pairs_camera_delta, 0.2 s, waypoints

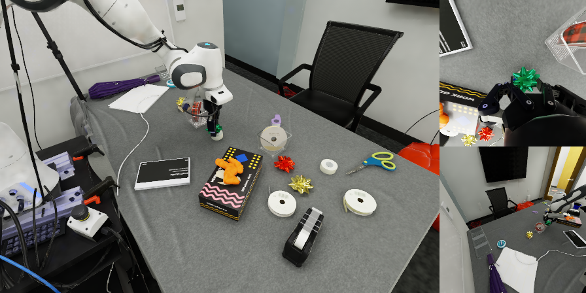R -22 -70 916, 4 74 67, 16 -67 73, 62. Camera 611, -5 -73 -68

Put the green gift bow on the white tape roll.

position x=+8 y=+2 z=+8 rotation rx=+1.1 ry=+0.2 rz=-0.3 grip=-1
